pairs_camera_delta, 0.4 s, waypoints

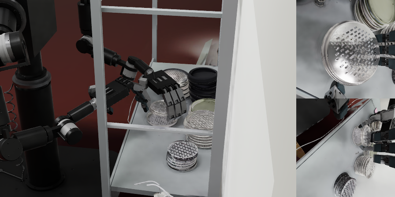R -111 40 2008, 22 75 62, -98 16 15, 99, tips -109 -46 142, -149 -159 136, -124 -181 134, -97 -199 128. L 40 56 2184, -8 85 51, 94 23 -24, 94, tips -109 43 144, -149 160 132, -124 182 131, -97 199 123. Camera 1183, 0 -87 -49

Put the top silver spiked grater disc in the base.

R: position x=+4 y=+0 z=-2 rotation rx=-0.2 ry=+0.2 rz=+0.1 grip=-1 thumb thumb_x=+1 thumb_y=+0 thumb_z=+0 index index_x=+0 index_y=+0 index_z=+0 middle middle_x=+0 middle_y=+0 middle_z=+0 ring ring_x=+0 ring_y=+0 ring_z=+0 | L: position x=-11 y=+16 z=+1 rotation rx=-0.4 ry=+0.0 rz=+0.6 grip=-2 thumb thumb_x=+1 thumb_y=+0 thumb_z=+0 index index_x=+0 index_y=+0 index_z=+0 middle middle_x=-1 middle_y=+1 middle_z=+0 ring ring_x=+0 ring_y=+0 ring_z=+0
